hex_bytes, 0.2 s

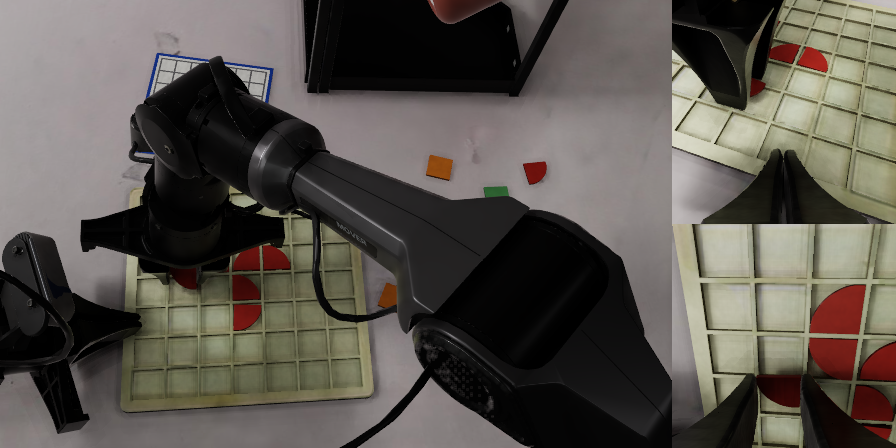R -73 677 296, -9 100 -1, 99 9 11, 23. L -121 687 242, 77 55 32, 40 -2 -92, 0. Camera 702, 9 89 45, 100 -10 0

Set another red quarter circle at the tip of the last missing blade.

7FC81883F7F87FB807E07800800800805804807FFF
